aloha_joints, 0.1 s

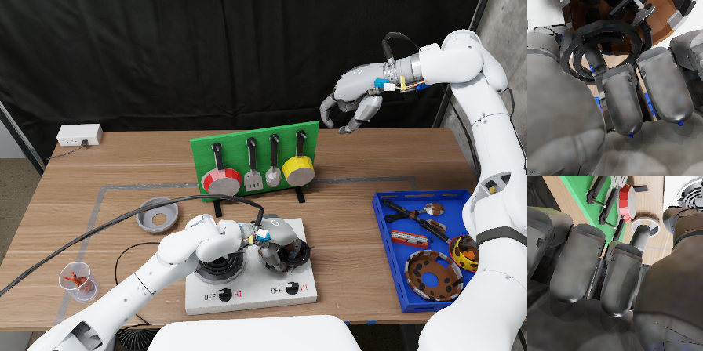R joints 23 -47 -51 -54 18 61 74, 580 -189 407, -5 16 -99, -71 -70 -7, 18, tips -60 -150 230, -56 -174 230, -30 -144 134, -9 -147 130, 10 -154 122. L joints 32 34 46 -111 46 -12 -41, 423 -81 83, -8 -11 -99, 80 -60 0, 15, tips -57 156 221, -58 182 223, -30 153 127, -9 155 123, 10 161 115. Camera -88 3 1013, 66 -3 -75, -4 -100 0
[0.565, 0.602, 0.811, -1.946, 0.799, -0.204, -0.721, 0.16, -0.057, 0.156, 0.221, -0.058, 0.182, 0.223, -0.030, 0.153, 0.127, -0.009, 0.155, 0.123, 0.010, 0.161, 0.115, 0.400, -0.823, -0.892, -0.946, 0.308, 1.059, 1.292, 0.19, -0.060, -0.150, 0.230, -0.056, -0.174, 0.230, -0.030, -0.144, 0.134, -0.009, -0.147, 0.130, 0.010, -0.154, 0.122]

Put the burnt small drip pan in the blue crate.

[0.561, 0.603, 0.798, -1.973, 0.785, -0.192, -0.749, 0.00, -0.058, 0.156, 0.221, -0.058, 0.182, 0.223, -0.030, 0.153, 0.127, -0.009, 0.155, 0.124, 0.010, 0.161, 0.115, 0.346, -0.861, -0.883, -1.018, 0.253, 1.039, 1.217, 0.25, -0.060, -0.149, 0.231, -0.057, -0.176, 0.231, -0.030, -0.144, 0.134, -0.009, -0.147, 0.130, 0.010, -0.154, 0.122]
